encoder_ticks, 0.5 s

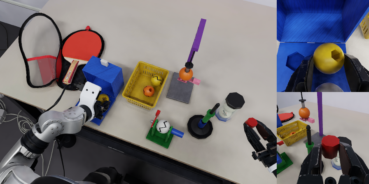R joints -24 -74 17 21 65 8 51, 358 -226 183, 70 69 -17, 70 -71 -1, 23. L joints -9 41 -4 -19 -68 56 37, 315 191 28, 77 -1 -63, 0 -100 1, 39. Camera 74 -59 687, 43 21 -88, 44 -90 0
1771,1207,2243,2289,2791,2140,2628,23,1942,2511,2005,1834,1278,2688,2465,39

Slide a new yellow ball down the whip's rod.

1771,1207,2243,2289,2791,2140,2628,0,1919,2488,2057,1673,1065,2771,2651,33
